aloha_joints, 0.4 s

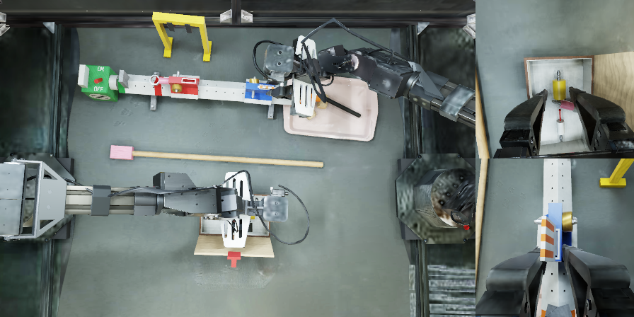R joints -42 6 25 42 35 -66, 231 -74 113, 3 61 -80, 100 -7 -2, 14. L joints -1 25 9 -12 36 6, -35 -26 30, -13 -34 -93, -99 2 13, 31. Camera -1 4 897, 10 -1 -99, 0 -100 1
[-0.012, 0.433, 0.158, -0.202, 0.631, 0.110, 0.52, -0.731, 0.102, 0.434, 0.725, 0.602, -1.152, 0.23]

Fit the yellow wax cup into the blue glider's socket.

[-0.017, 0.439, 0.168, -0.206, 0.623, 0.120, 0.54, -0.731, 0.102, 0.434, 0.725, 0.602, -1.152, 0.00]
